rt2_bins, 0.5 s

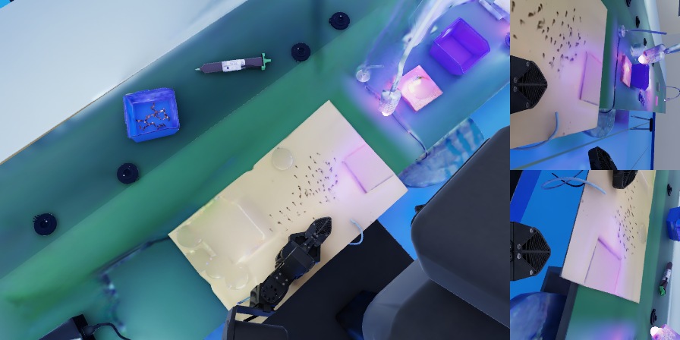R 36 -231 14, 80 31 -51, 36 -93 0, 0. L 155 -21 20, 15 -92 -35, -99 -17 1, 0. Camera 185 175 959, 19 -14 -97, -61 -79 0

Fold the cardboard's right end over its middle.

0 129 128 119 127 129 128 255 128 128 128 128 128 128 255
